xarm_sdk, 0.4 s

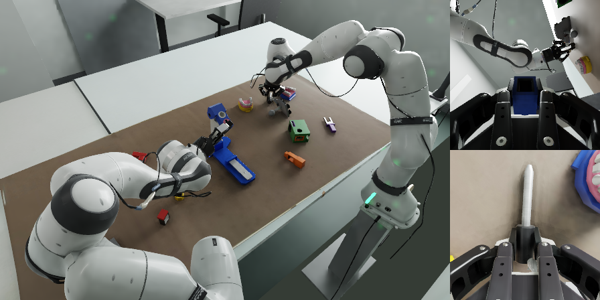R 687 -415 17, 12 -11 -99, -69 -72 0, 22. L 470 31 193, 22 -97 11, 45 0 -90, 32. Camera -175 522 868, 57 -42 -70, -59 -81 0
right.set_servo_cartesian([686.7, -414.9, 16.8, -179.9, -9.2, -43.7])
right.set_gripper_position(218)
left.set_servo_cartesian([470.0, 30.8, 193.3, -82.8, 25.5, -163.8])
left.set_gripper_position(312)

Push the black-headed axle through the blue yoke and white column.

right.set_servo_cartesian([688.2, -418.0, 19.1, -180.0, -9.2, -43.7])
right.set_gripper_position(3)
left.set_servo_cartesian([469.9, 30.7, 193.4, -82.8, 25.5, -163.8])
left.set_gripper_position(0)
